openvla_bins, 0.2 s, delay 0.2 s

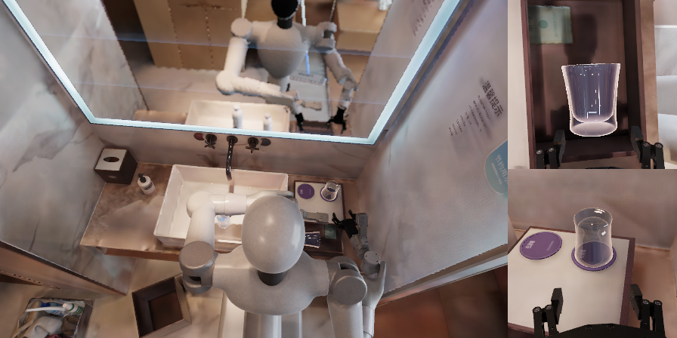R 407 209 1301, -18 -63 76, 98 -16 10, 71. L 229 306 1327, 38 60 71, -8 78 -62, 71. Camera 1387, 1 -53 -85

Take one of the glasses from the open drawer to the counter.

128 128 128 128 128 128 255 132 134 135 128 128 128 255
